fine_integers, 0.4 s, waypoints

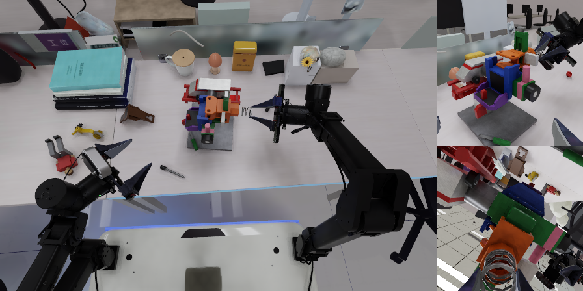R 390 -155 199, 24 95 -22, -87 11 -48, 28. L 244 162 250, 64 -77 0, -77 -64 -1, 86. Camera 32 -29 793, 39 -3 -92, -4 -100 1
38967,-15548,19892,-14526,11093,5783,2811,24414,16200,24988,16972,-7998,17093,8600

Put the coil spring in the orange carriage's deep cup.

38629,-15294,20688,-14513,10800,5955,0,24434,16197,24998,16986,-7988,17076,8636
